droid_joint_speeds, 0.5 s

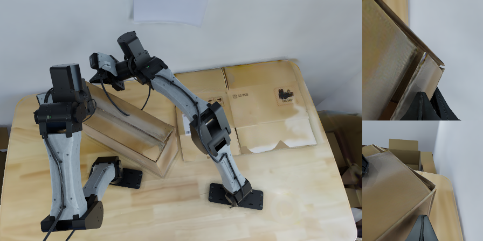R joints 50 128 120 -21 -56 -32, 261 308 272, -33 90 -28, 92 37 12, 0. L joints 13 52 77 -75 -14 -97, 194 317 311, 55 38 -74, 70 28 66, 0. Camera -99 -40 970, 36 6 -93, 16 -99 0

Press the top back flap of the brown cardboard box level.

[0.00, 0.00, 0.00, 0.00, 0.00, 0.00, 1.00, 0.03, -0.06, -0.13, 0.07, 0.02, 0.02, 1.00]
